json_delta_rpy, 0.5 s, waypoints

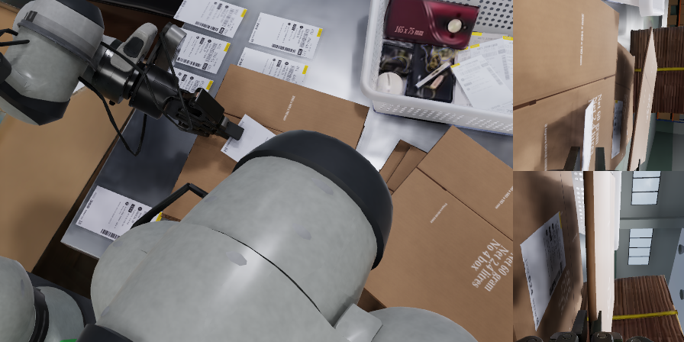R 222 -223 88, 88 -47 -4, 3 -2 100, 7. L 396 119 106, 1 -94 -34, 1 -34 94, 14. Camera 68 -68 852, 35 16 -92, 38 -92 -1

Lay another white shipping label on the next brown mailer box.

{"right": {"position": {"x": 2.1, "y": -3.0, "z": -15.9}, "rotation": {"roll": 4.4, "pitch": 9.1, "yaw": -1.6}, "grip": 0.22}, "left": {"position": {"x": -0.9, "y": 13.5, "z": -10.3}, "rotation": {"roll": 20.0, "pitch": 0.2, "yaw": -0.1}, "grip": 0.20}}
